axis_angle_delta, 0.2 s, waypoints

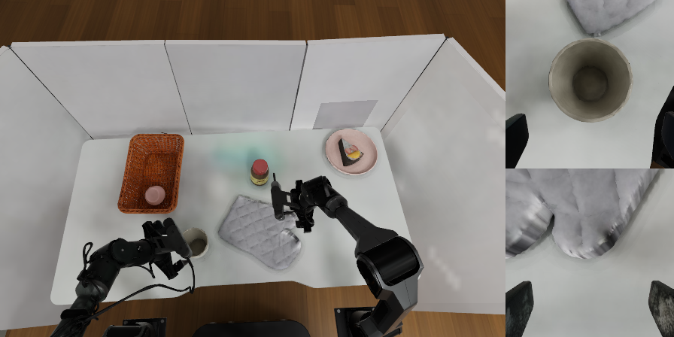R 332 -162 82, 0 0 -100, 100 6 0, 77. L 222 211 158, 21 -37 -91, -86 -51 0, 99. Camera 66 9 1006, 42 -3 -91, -4 -100 1

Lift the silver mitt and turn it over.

right position: 0.1 -0.1 -2.3; rotation: 0.63 0.21 -0.75 0.2; gripper: 7.6
left position: 0.4 -1.0 2.7; rotation: -0.68 -0.66 0.32 3.5; gripper: 5.9
